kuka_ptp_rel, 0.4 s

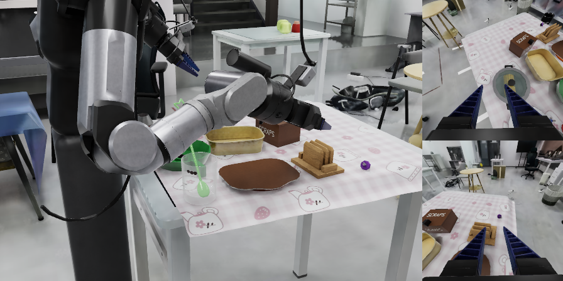R joints 2 -27 4 -128 -19 46 -82, 461 -223 149, 90 20 -38, 22 -97 0, 41. L joints 21 46 26 -140 62 63 101, 346 309 175, 71 -28 -65, -43 -90 -8, 52. Camera -142 -1011 495, 35 86 -37, 93 -38 -1

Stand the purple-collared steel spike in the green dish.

R: PTP_REL {A1 -12.56, A2 -9.61, A3 1.94, A4 13.28, A5 -14.20, A6 2.62, A7 -4.51}
R: GRIP(23.9)
L: PTP_REL {A1 -7.79, A2 10.60, A3 -5.41, A4 5.56, A5 7.49, A6 4.97, A7 6.99}
L: GRIP(50.2)
